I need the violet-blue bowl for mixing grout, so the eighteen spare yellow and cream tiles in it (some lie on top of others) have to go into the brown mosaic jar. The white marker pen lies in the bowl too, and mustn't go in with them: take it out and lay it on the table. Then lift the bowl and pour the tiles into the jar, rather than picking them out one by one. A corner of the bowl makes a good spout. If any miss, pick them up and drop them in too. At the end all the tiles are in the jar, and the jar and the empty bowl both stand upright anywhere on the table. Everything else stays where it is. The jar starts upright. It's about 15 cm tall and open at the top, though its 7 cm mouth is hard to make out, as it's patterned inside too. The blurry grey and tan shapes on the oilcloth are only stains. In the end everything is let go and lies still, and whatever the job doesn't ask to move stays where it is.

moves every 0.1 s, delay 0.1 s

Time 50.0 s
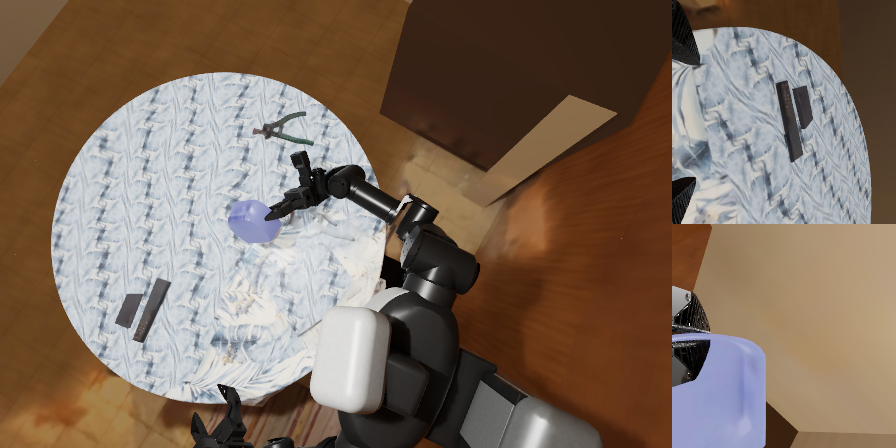C582 R451745287443436448422562508005e555756285 L407770166437560550563501578092e520757127

R498499494506498499497
R496498489512495499497
R497497480519490498497
R497497473523487497497
R500497471525486497497
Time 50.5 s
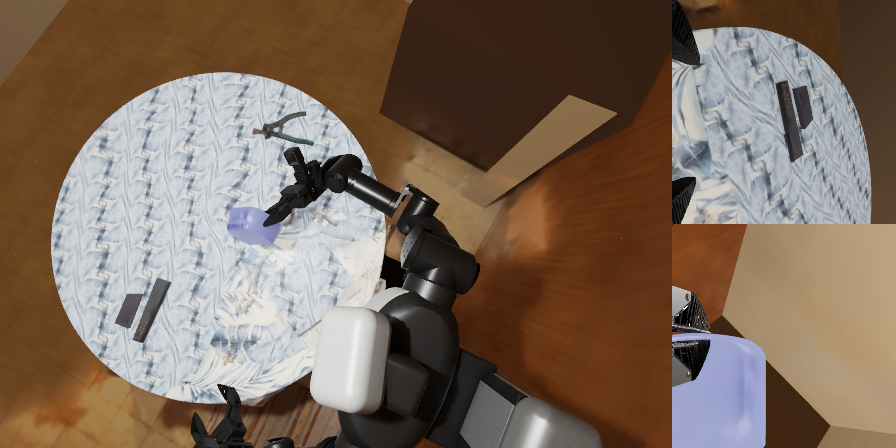C582 R450745280448454428423563515005e555753292 L407770166437560550563501578092e520757127

R503498471525485498497
R507500472525485500497
R509500472525484501497
R513502474524484502497
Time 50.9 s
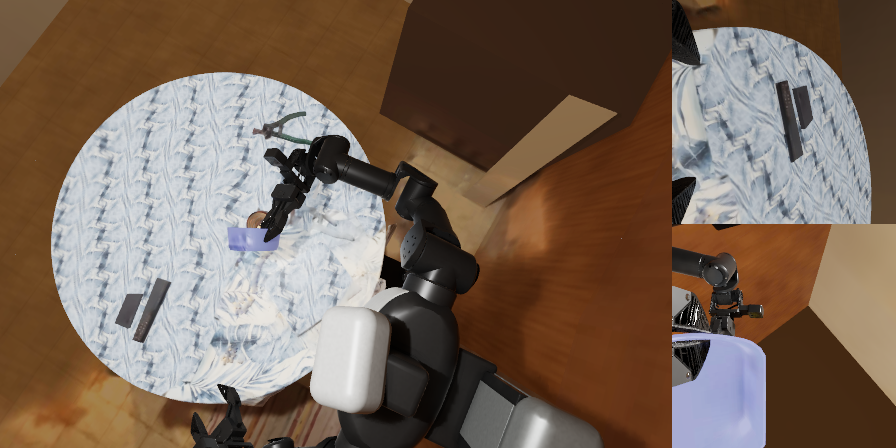C582 R452746269465485407421558520005e553745303 L407770166437560550563501578092e520757127

R515502476524485504497
R519506479524485505497
R523507482525485506497
R534509496526490507497
